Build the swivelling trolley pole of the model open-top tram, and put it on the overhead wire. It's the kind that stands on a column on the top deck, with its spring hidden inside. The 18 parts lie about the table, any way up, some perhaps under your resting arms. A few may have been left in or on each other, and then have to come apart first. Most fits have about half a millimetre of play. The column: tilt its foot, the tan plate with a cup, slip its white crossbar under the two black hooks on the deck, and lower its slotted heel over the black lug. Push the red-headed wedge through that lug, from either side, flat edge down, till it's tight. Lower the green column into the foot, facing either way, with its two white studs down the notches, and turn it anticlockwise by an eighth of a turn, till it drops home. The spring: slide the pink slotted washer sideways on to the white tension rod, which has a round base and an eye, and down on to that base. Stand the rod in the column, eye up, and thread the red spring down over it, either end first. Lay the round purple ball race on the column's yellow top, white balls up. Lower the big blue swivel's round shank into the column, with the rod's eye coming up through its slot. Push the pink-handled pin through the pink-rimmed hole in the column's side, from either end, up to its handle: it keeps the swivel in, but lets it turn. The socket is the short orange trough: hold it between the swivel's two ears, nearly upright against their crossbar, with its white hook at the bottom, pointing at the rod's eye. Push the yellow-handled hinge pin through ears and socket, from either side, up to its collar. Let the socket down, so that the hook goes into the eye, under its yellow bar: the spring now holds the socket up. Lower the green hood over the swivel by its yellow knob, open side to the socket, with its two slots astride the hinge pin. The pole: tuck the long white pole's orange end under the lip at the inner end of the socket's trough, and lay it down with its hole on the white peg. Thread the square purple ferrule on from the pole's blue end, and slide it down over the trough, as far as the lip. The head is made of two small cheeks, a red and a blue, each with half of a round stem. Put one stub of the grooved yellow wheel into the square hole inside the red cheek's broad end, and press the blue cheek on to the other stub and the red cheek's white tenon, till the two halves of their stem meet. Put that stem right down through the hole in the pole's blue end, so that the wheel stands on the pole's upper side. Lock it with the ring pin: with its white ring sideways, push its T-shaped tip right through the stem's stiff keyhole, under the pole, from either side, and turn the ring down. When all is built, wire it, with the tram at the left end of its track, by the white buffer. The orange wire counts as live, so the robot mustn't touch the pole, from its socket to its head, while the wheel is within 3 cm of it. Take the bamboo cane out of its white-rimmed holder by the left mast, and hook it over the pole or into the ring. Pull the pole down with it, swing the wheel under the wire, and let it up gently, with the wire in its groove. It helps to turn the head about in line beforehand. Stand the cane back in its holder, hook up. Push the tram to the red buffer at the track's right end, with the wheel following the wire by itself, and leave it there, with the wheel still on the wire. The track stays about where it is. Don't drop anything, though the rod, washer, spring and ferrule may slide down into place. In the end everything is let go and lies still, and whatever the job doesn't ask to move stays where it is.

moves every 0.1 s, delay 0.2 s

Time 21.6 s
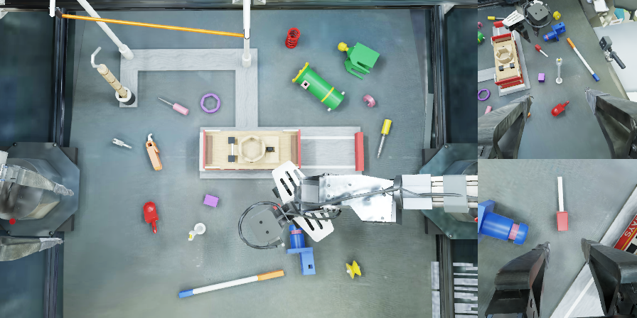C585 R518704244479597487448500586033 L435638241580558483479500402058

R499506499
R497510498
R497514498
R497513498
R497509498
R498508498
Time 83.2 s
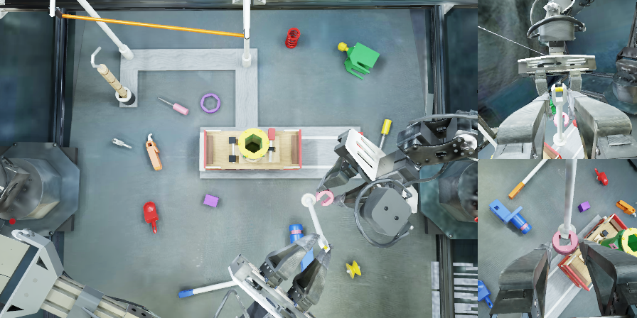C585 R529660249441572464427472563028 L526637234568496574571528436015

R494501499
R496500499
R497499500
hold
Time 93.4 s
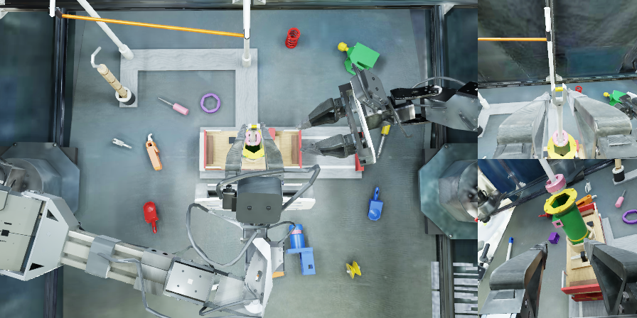C585 R521674274405524478490542590038 L501635274500525597600499500015

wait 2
L502500499498500500490
L503500497497500500490
L503502498497500499490
L501502499
L500503499
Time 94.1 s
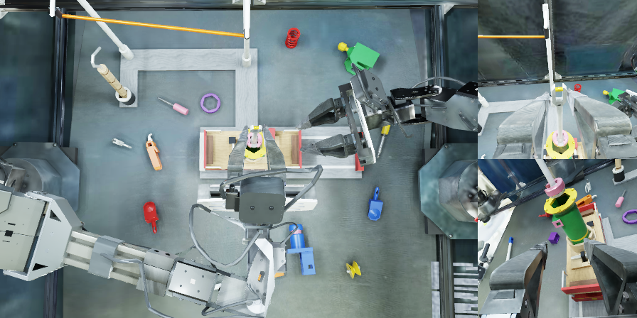C585 R521674274405524478490542590038 L502636274501526596600500500015

L500504499
L500504500
hold
hold
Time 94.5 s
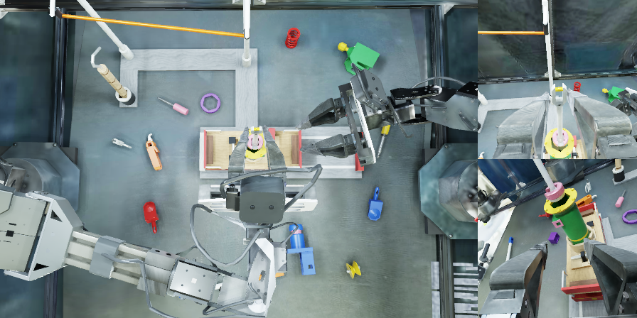C585 R521674274405524478490542590038 L502637273501527596600499500015

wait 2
L499497499
L499494499501500501490
L499492499
L500490499
L500494498
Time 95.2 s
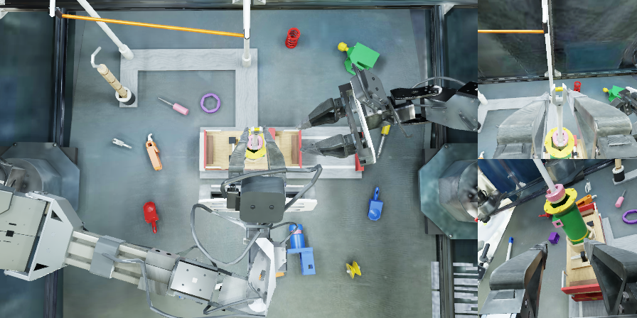C585 R521674274405524478490542590038 L502637273500527596600500500015

L500498499
L500501498
L500503498
L500503498
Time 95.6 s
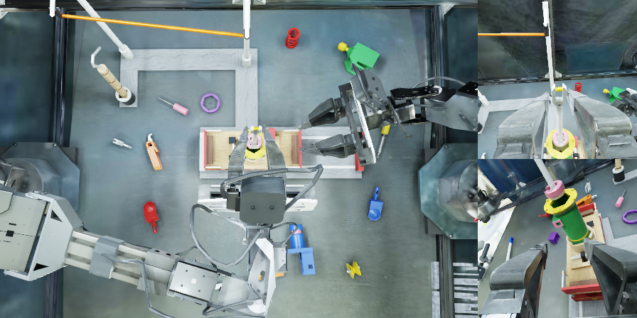C585 R521674274405524478490542590038 L502636273500527596600500500015

L500501498
hold
hold
hold
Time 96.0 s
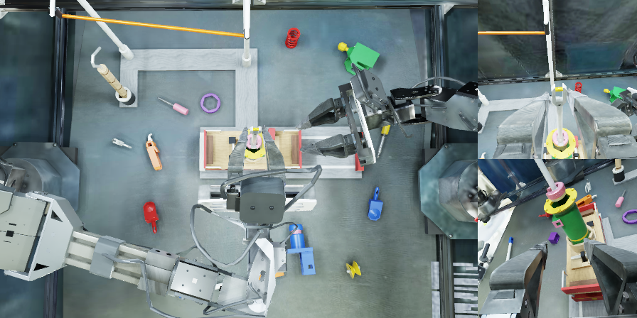C585 R521674274405524478490542590038 L502637273500527596600500500015

hold
hold
hold
hold
L500501501500499501490
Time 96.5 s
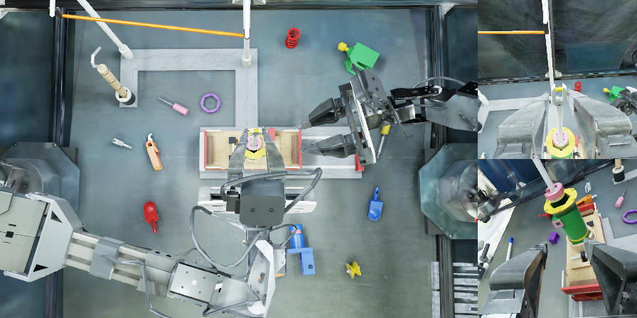C585 R521674274405524478490542590038 L502637273500527596600500500015

L501502501
L501504501
L501504502
L500505502
L500507502
L500508502
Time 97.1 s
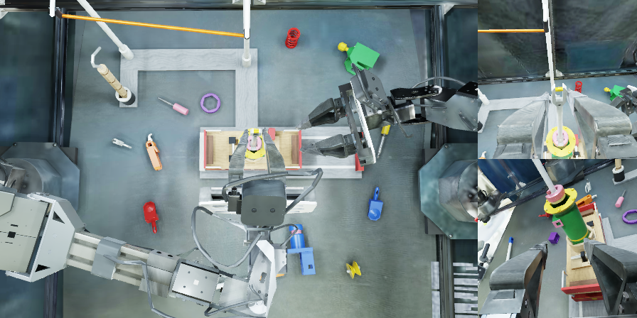C585 R521674274405524478490542590038 L502638273500527596600501500015

L500508502
L500508502
L500508502
L500507501
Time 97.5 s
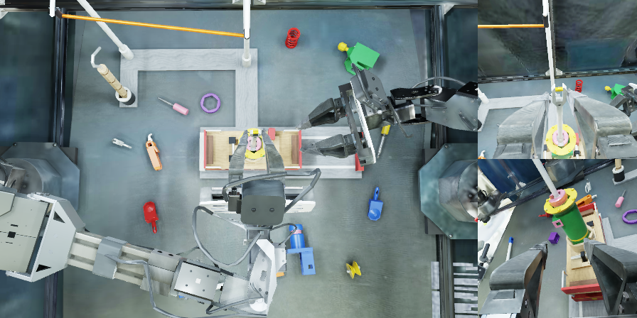C585 R521674274405524478490542590038 L502640273500527596600501500015

L500507501
L500505501
L501504501
L501502501
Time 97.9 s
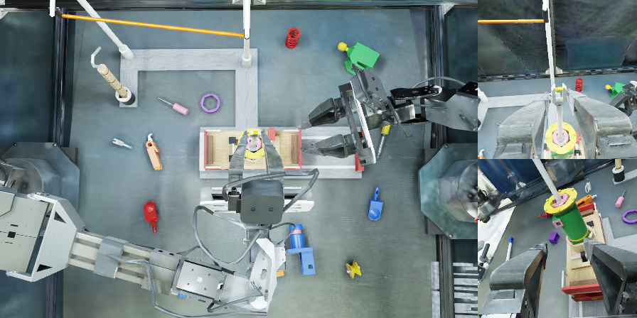C585 R521674274405524478490542590038 L502642273500527596600501500015

L501502501
L501502501
L501502501
L500502501
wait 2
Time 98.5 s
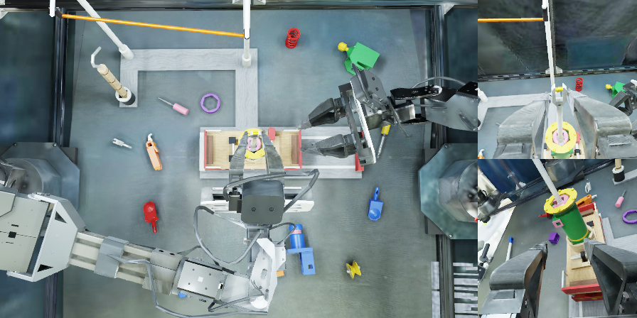C585 R521674274405524478490542590038 L502643273500527596600501500015

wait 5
L500506501
L499513500
L499518500
L500520500
L500519500
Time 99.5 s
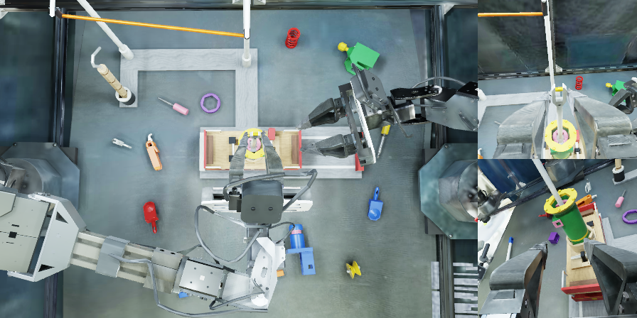C585 R521674274405524478490542590038 L502646273500527596600500500015

L500520500
L499520499
L499520500
L499519499
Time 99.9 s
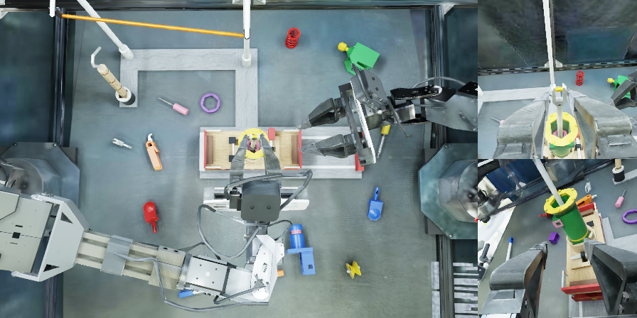C585 R521674274405524478490542590038 L502652273500527596600500500015

L500516499
L500513499
L499507500
L499506500
